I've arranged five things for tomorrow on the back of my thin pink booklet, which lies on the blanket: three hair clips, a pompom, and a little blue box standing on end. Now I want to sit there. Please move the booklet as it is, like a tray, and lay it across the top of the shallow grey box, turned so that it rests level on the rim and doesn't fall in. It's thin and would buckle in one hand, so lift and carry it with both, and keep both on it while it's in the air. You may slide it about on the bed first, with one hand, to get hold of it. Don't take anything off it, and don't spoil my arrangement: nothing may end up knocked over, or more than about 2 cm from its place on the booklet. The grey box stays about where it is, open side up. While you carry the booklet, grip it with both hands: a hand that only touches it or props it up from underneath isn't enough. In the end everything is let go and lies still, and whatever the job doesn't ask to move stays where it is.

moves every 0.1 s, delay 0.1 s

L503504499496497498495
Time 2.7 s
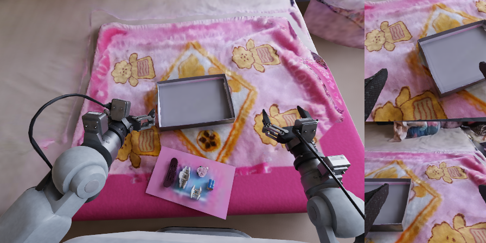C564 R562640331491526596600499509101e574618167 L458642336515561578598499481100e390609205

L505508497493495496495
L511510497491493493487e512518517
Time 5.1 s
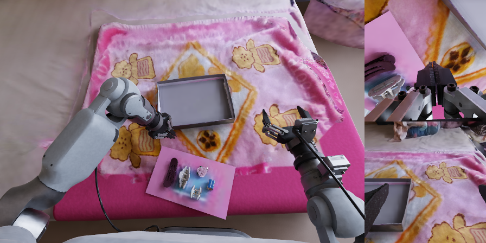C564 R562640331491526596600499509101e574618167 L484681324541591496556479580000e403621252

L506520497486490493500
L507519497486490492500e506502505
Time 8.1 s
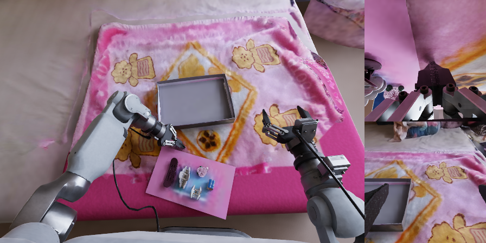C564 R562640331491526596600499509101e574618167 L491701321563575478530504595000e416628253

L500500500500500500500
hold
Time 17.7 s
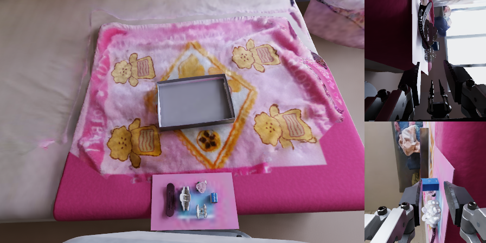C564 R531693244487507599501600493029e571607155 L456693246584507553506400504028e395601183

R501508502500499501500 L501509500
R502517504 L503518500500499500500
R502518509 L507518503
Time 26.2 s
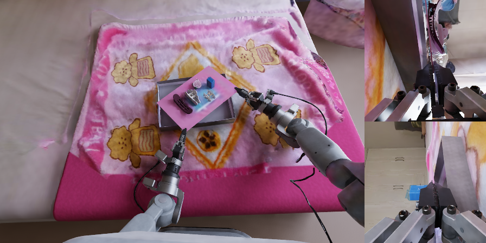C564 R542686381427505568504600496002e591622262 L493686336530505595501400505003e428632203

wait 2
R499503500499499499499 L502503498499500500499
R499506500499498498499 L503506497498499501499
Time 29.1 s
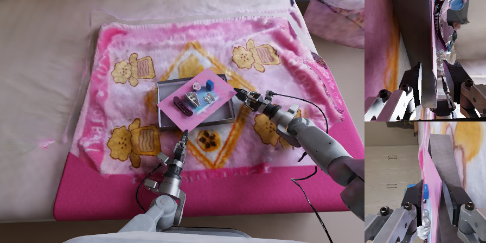C564 R545690378426511566508599492026e595621261 L493690331530512595502401511026e424631202

R522498478500500500505 L491497470
R514498486 L494498480
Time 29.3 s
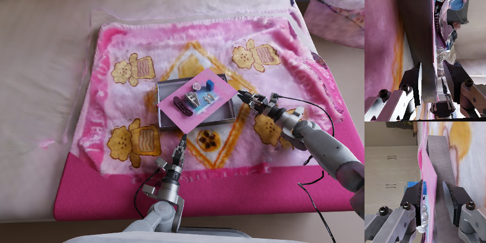C564 R550690375426512567509599492029e599621258 L491690326530512595502401512026e422629199

R511492487 L494492481
R514483484e530488481 L493483478
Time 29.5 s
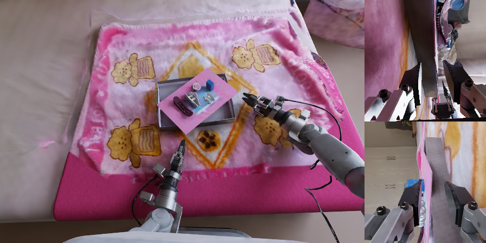C564 R552687372427511567508599492030e604619254 L490688322529512595502401512026e419627196

R517477484e536483479 L494477478
R507475486 L497471485
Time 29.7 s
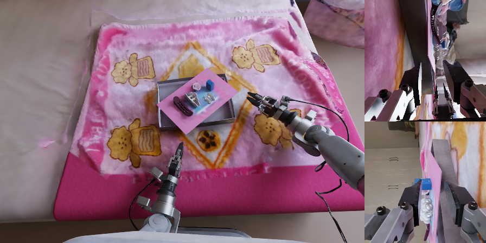C564 R557685370427512568509599492030e608617251 L489686318529513595503401512026e417624193

R495481492 L499479494
R495492497 L500491498
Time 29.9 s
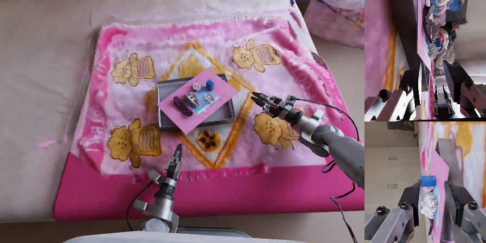C564 R557680369426511567509599492030e612614248 L488681317529512595502401512026e415622191

R497500498
hold
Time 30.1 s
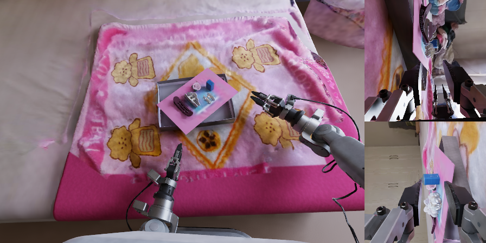C564 R556680368426511566508599492030e613614248 L488680317529512595502401512026e415622191

hold
hold
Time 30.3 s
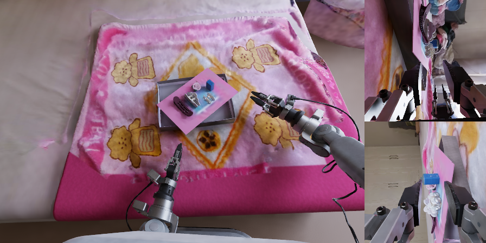C564 R556680368426511566508599492030e613614248 L488680317529512595502401512026e415622191

hold
hold
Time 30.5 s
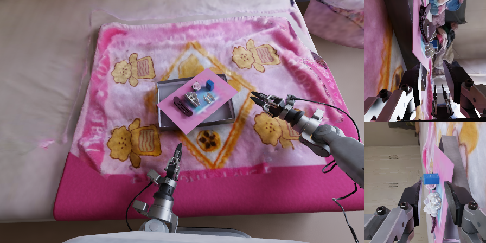C564 R556680368426511566508599492030e613614248 L488680317529512595502401512026e415622191

hold
hold
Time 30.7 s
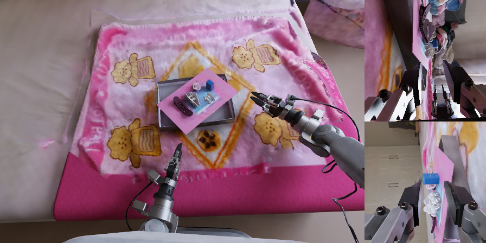C564 R556680368426511566508599492030e613614248 L488680317529512595502401512026e415622191

hold
hold
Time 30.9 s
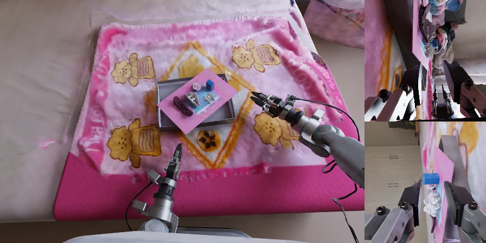C564 R556680368426511566508599492030e613614248 L488680317529512595502401511026e415622191

hold
hold
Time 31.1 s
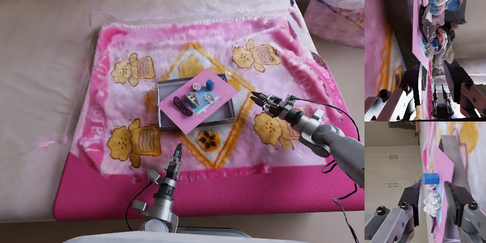C564 R556680368426511566508599492030e613614248 L488680317529512595502401511026e415622191

hold
hold
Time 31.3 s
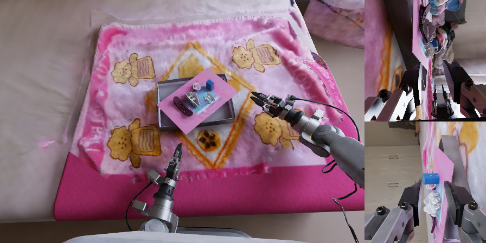C564 R556680368426511566508599492030e613614248 L488680317529512595502401511026e415622191

done
